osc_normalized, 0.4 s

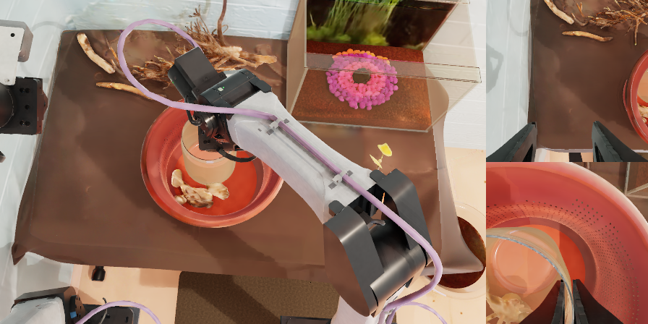R 330 -18 138, 31 -12 -94, 8 -99 15, 5. L 278 270 305, 50 -1 -86, 0 -100 1, 39. Camera -3 2 870, 36 -5 -93, 5 -100 7

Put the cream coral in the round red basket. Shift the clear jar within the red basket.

[-0.003, 0.003, -0.033, 0.000, 0.000, 0.000, 1.00, 0.000, 0.000, 0.000, 0.000, 0.000, 0.000, 0.12]
